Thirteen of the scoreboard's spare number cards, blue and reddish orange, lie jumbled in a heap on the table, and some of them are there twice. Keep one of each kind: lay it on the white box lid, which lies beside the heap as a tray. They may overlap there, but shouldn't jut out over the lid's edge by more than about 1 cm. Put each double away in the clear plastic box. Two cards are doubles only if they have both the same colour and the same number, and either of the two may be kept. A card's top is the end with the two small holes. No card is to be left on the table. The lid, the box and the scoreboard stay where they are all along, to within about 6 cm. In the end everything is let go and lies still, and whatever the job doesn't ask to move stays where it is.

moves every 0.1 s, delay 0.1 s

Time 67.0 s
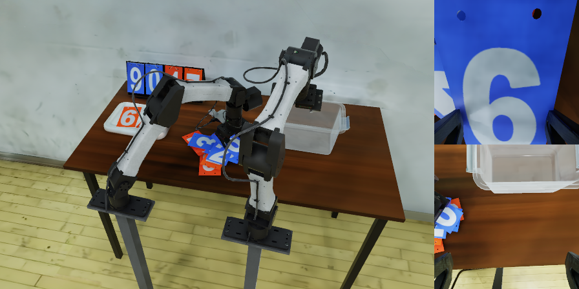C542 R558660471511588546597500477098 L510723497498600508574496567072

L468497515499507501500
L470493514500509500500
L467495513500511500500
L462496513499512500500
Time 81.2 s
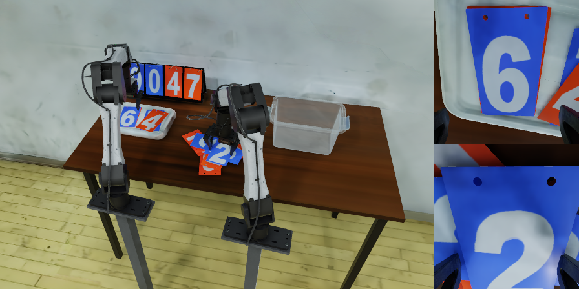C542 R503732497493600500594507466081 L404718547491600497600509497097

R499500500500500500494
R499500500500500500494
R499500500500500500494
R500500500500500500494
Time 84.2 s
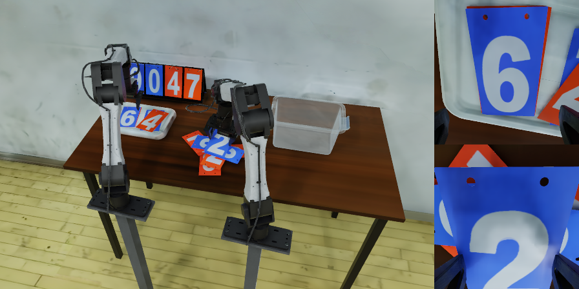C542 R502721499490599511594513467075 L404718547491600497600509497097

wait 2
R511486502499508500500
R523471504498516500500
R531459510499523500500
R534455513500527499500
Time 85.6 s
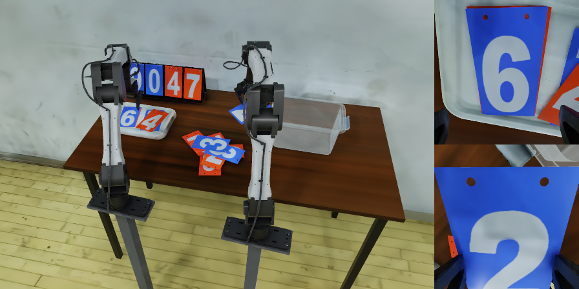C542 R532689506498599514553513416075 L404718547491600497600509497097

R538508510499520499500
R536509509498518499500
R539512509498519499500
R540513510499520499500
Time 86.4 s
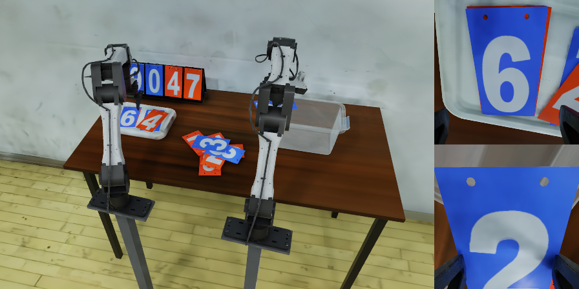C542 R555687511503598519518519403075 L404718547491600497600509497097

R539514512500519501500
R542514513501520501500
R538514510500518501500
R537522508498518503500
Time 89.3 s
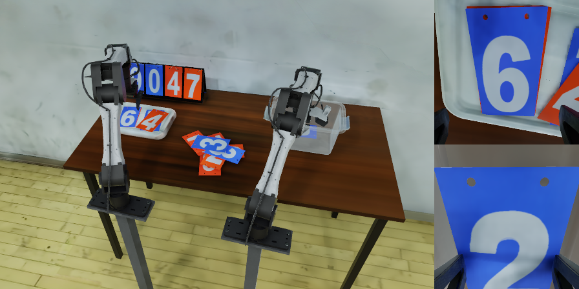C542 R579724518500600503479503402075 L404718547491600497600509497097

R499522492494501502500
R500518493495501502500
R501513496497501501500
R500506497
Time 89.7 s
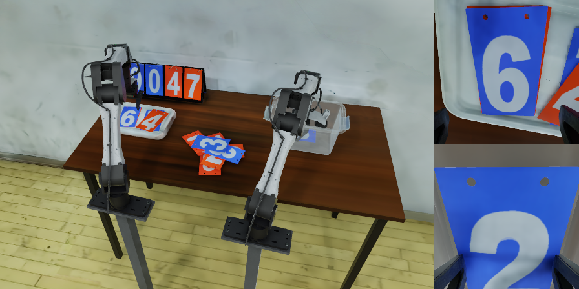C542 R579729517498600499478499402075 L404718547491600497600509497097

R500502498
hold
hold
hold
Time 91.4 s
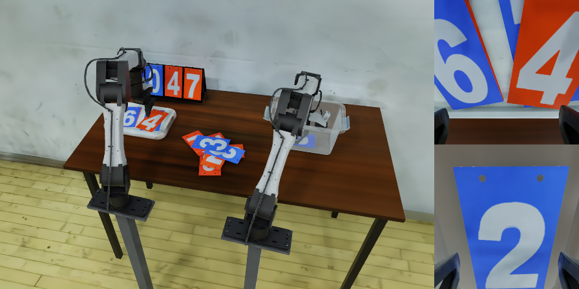C542 R579730517498600500478499402086 L420718538491599495594507466097

R500472500 L538497487500524497500
R501466502503500499500 L532497490500520497500
R502462505506500497500 L531497491501519497500
R501461502506500497500 L533497490501520496500
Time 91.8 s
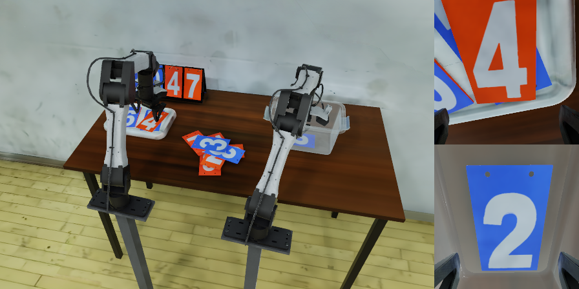C542 R579721516499600500478500402086 L430719534491599495584505446097

R501459501506500497500 L532497490501519496500
R501451503510500495500 L533496489501519496500
R502446503513500494500 L534497489500519496500
R501445502514500494500 L532497489500518496500
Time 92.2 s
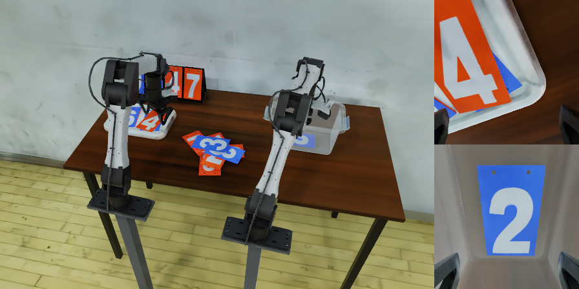C542 R579712517501600504478504403086 L439718530491600496572504431097

R500440500515500493500 L533497489500519496500
R500442499514500494500 L534497488500520496500
R499451498512500495500 L532497490501518496500
R499467498508500496500 L537497487501521496500
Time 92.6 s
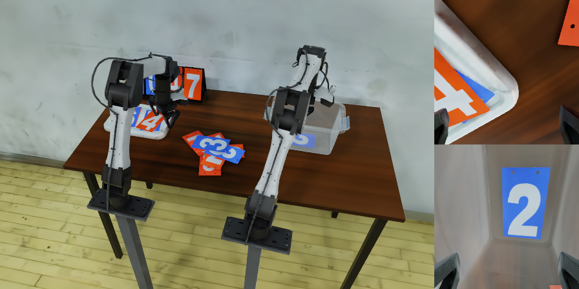C542 R579697518506598518479519404086 L448719526492600496558502419097

R499476498506500497500 L540497485500523496500
R499482499505500498500 L545497483500526496500
R499485499504500499500 L546498482500527495500
R499486498503500499500 L546498482499527495500
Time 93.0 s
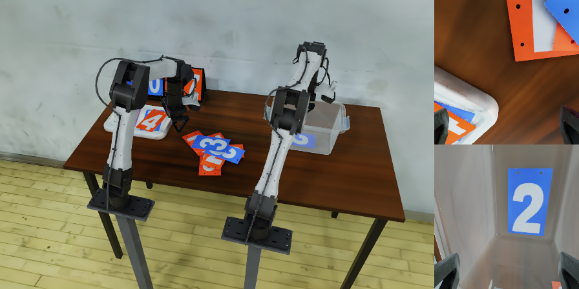C542 R580695518508598520479521405086 L460719521492600498536501407097

R499486498503500499500 L545498481499527495500
R499486498503500499500 L546498482499527495500
R499488498503500499500 L547498482499527496500
R499494499 L535498490500519496500
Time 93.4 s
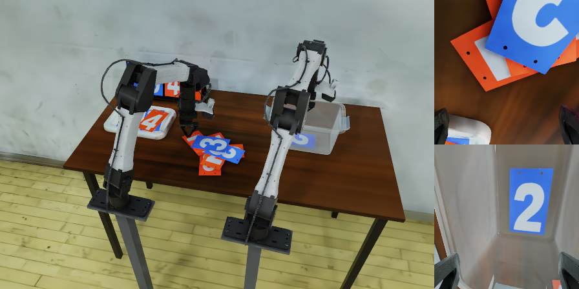C542 R579691518509597523479524405086 L473718514494600499509500400097

L533500492500517496500
R500507500 L530503492498516497500
R500508500 L531503492498517497500
R500506501 L526505493498513498500
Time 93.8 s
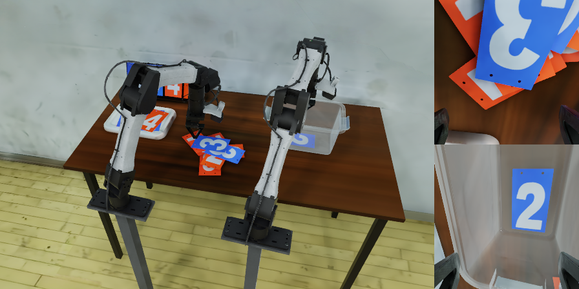C542 R579690517509597524479525406086 L482716512497600502492502400097

R500505501 L522508493497511499500
R500504501 L520507494497510499500
R500504501 L521507494497510498500
R500504501 L519507494497509498500
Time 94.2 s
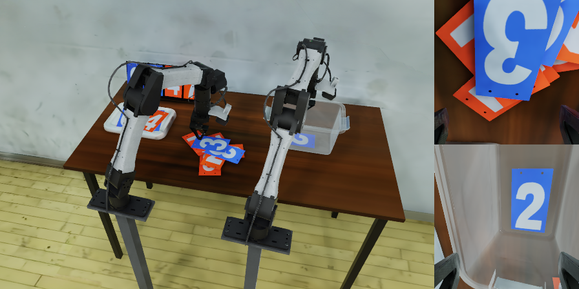C542 R579690517509597524479525406086 L486716510497600502483502402097

R500504501 L518507495497508499500
R500504501 L517507495497507499500
R500504501 L518507495497507499500
R500504501 L517507494497507499500
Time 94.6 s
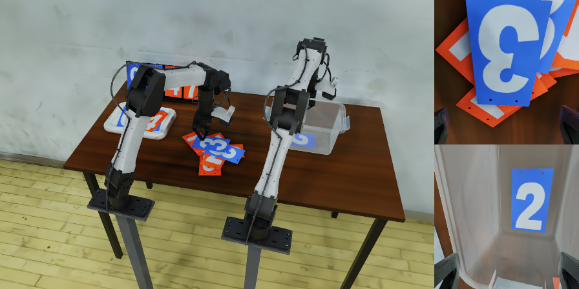C542 R579690517509597524479525406086 L489716509497600502477501403097

R500504501 L515507496498506499500
R500504501 L512508496497504499500
R500503500 L510508498497503499500
L509507499497502499500
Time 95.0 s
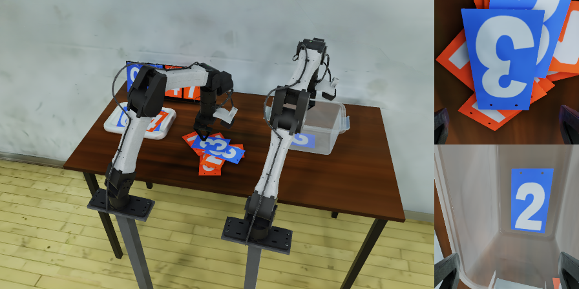C542 R579691517509597523479525405086 L490716508497600502473501404097

L509507499497502499500
L509507498497502499500
L507507497
L505504498
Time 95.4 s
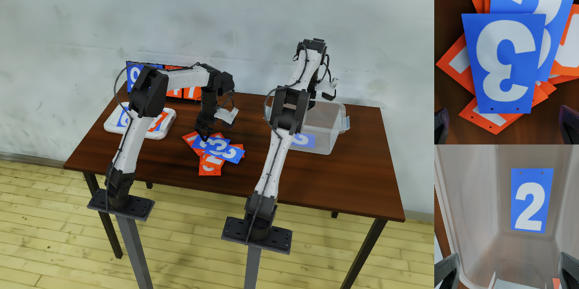C542 R579691517509597523479524405086 L492718508498600500472499404097

L504501499
hold
hold
hold
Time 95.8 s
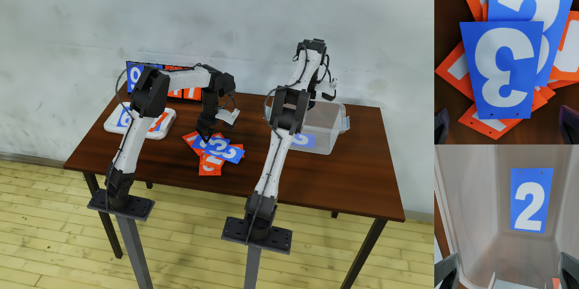C542 R579691517509597523479524405086 L493718508499600499472499404097

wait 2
L503510499500500497500
L507518497499500495500
L505524493498500496500
L502523490496501497500
L501518491497500498500
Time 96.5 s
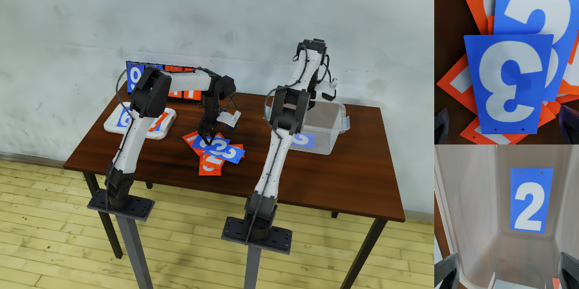C542 R579691517509597523479524405086 L496723508504600500471501404097

L499516493497500499500
L498516494
L497516494
L496517494
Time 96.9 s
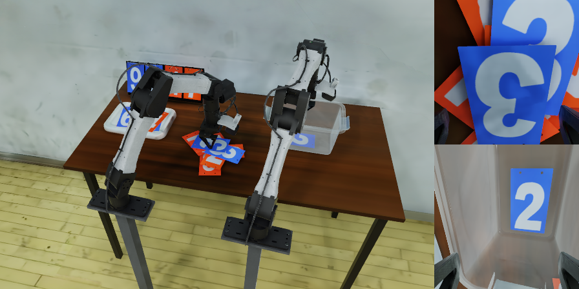C542 R579691517509597523479524405086 L497726507506600499471501404097

L496516494
L497516494498500500500
L496514494
L495511494
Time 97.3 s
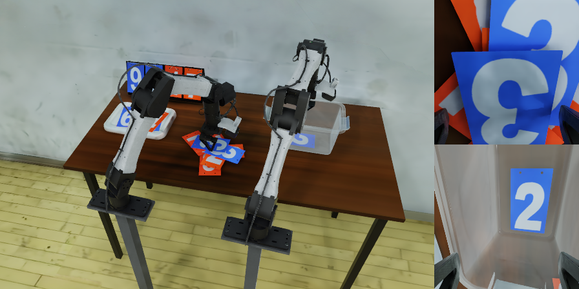C542 R579691517509597523479524405086 L497729507507600499471501404097

L495508495
L496507496
L496507496
L496507496
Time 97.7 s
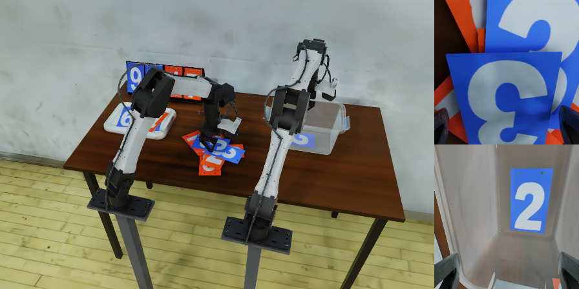C542 R579691517509597523479524405086 L497730507507600498471501404097

L496506497
L498503498
L499502499
hold
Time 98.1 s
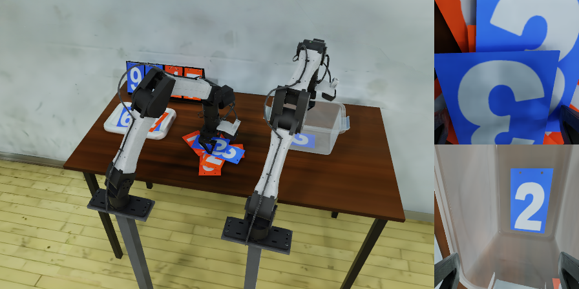C542 R579691517509597523479524405086 L496731506507600497471499404097

hold
hold
hold
L499500500500500500495
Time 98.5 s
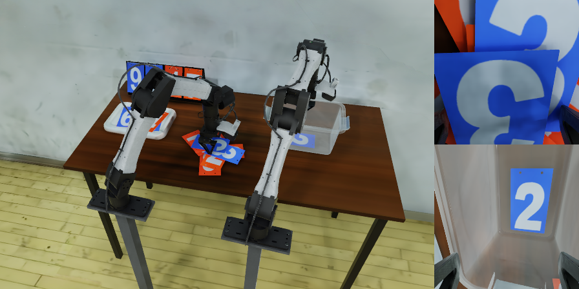C542 R579691517509597523479524405086 L496732506506600497471499404097

L500500500500500500495
L500499501500500500494
L500499501500500500494
L500499501501500500494
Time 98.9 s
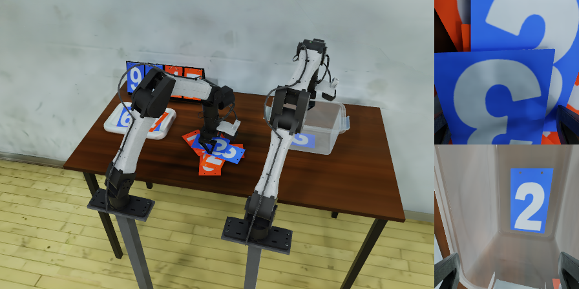C542 R579691517509597523479524405086 L496732505507600497471499404089

L500499501501500500494
L500499501501500501494
L500499501500500501494
L500499501501500500494
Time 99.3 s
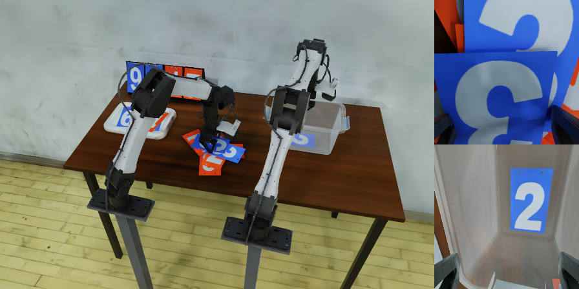C542 R579691517509597523479524405086 L496732505507600497471499404081

L500499501501500500494
L500499501500500500494
L500499501500500500494
L500499501501500500494
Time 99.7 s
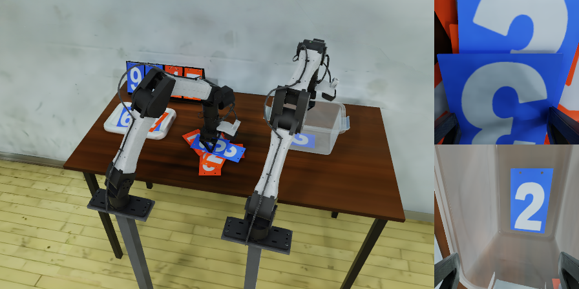C542 R579691517509597523479524405086 L496732505507600497471499404075

L500499501501500500495
L500499501500500500495
L501493502502500499507
L502487503503500498500
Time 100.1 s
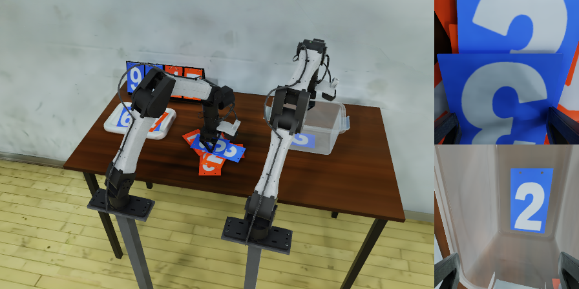C542 R579691517509597523479524405086 L496732505507600497471499404074

L504472505506500495500
L506457506508500491500
L506459506508500491500
L505466504506500493500
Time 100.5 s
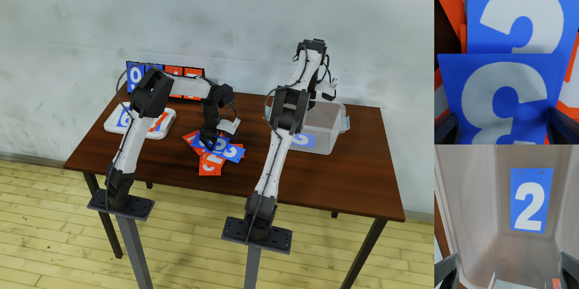C542 R579691517509597523479524405086 L497726507510599501471504404074

L503479502503500496500
L502486501502500497500
L503486502502500497500
L502486501502500497500
L503487502502500497500
L503488502502500497500
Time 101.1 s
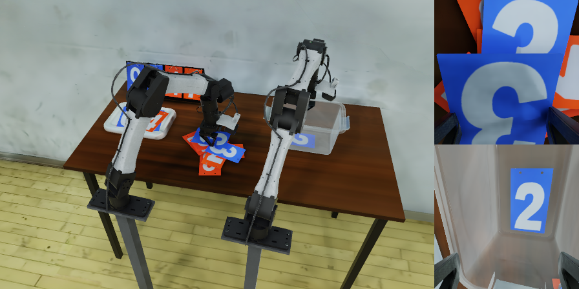C542 R579691517509597523479524405086 L497723507512599503471507405074

L502491501
L501496500
hold
hold
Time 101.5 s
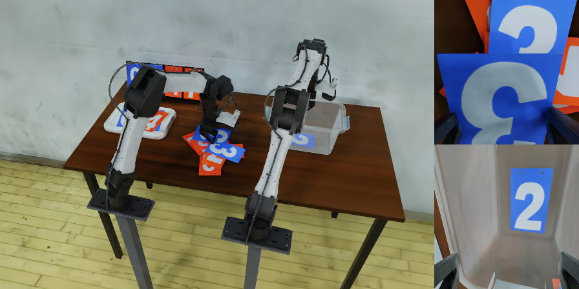C542 R579691517509597523479524405086 L498721507514599505471509405074

hold
L488500508498492500500
L475500515497484500500
L465499522496478500500
L459500524495474500500
L459503520494473500500
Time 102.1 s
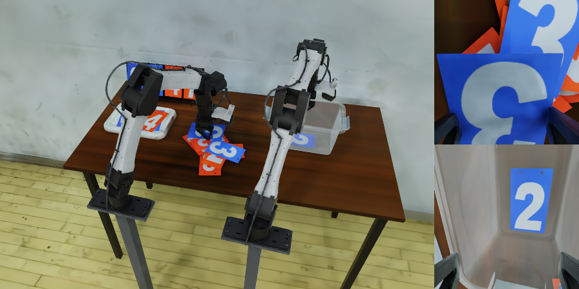C542 R579691517509597523479524405086 L489719514514599506488507401074

L460506518493473501500
L460507516492473501500
L460506517493473501500
L461506519494473501500
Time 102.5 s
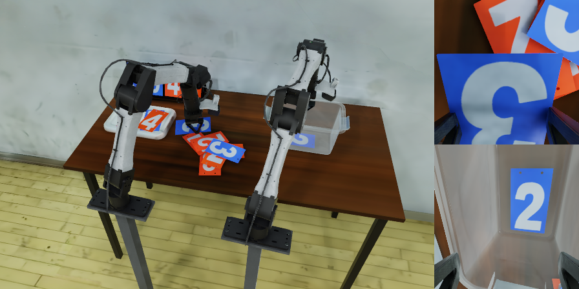C542 R579691517509597523479524405086 L476719521512599504515502401074

L462505520494473501500
L463505522494473500500
L463507524494473500500
L475512515494480501500
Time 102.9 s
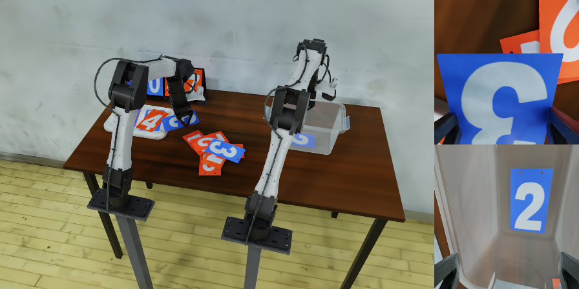C542 R579691517509597523479524405086 L463716529512599505541500409074

L476517514493480502500
L472519515492479502500
L465518520492475502500
L459517523492473502500
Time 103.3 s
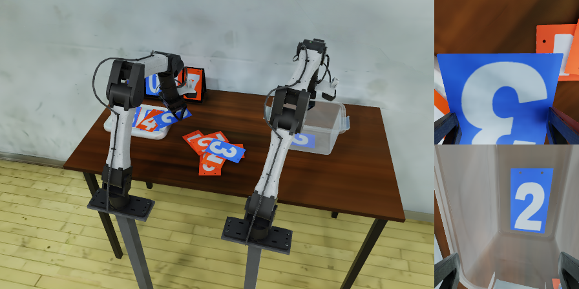C542 R579691517509597523479524405086 L454716535511599504558497419074

L473517515493480502500
L474518514493480502500
L471518515493479502500
L477519512494483502500
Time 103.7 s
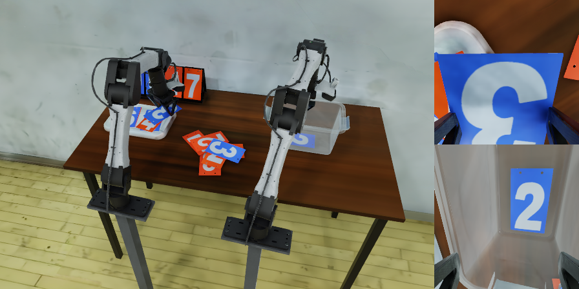C542 R579691517509597523479524405086 L445715540510599503574495433074

L474521513494482502500
L476522511493483502500
L477522512493483502500
L479522508493486502500
